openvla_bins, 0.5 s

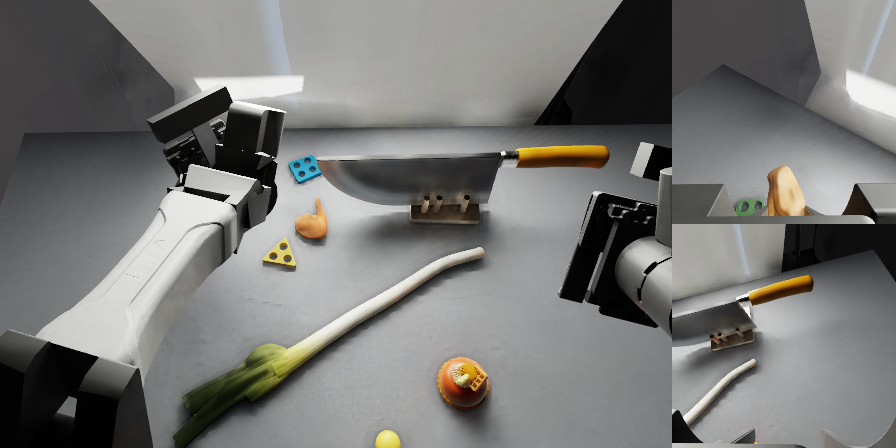R 266 59 542, 15 -23 96, 97 24 -10, 58. L -178 -51 744, -54 -30 78, 78 -52 34, 28. Camera 736, 0 -49 -87

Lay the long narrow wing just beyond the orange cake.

119 126 140 109 136 157 198 176 133 101 138 157 191 0
